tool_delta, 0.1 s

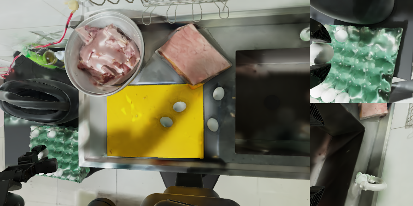R 454 735 -35, -29 59 75, 93 -1 37, 105. L -673 859 -242, -25 96 10, 9 12 -99, 41. Camera 1081, -16 99 0, 99 16 0

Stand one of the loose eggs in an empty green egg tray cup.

L457520515493490515494
